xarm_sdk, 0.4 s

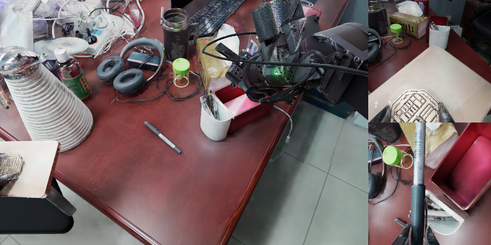R 426 -105 214, 59 20 -78, -33 -82 -47, 13. L 229 280 221, 61 -74 -28, -77 -64 1, 41. Camera 70 -2 587, 56 1 -83, 1 -100 0
right.set_servo_cartesian([425.7, -105.5, 214.1, -149.1, -24.5, -36.2])
right.set_gripper_position(125)
left.set_servo_cartesian([228.9, 279.5, 220.8, 177.6, -74.0, -47.8])
left.set_gripper_position(394)

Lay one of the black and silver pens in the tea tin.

right.set_servo_cartesian([461.1, -109.3, 199.1, -149.8, -13.6, -51.5])
right.set_gripper_position(0)
left.set_servo_cartesian([228.8, 279.2, 220.9, 177.8, -74.0, -48.0])
left.set_gripper_position(0)
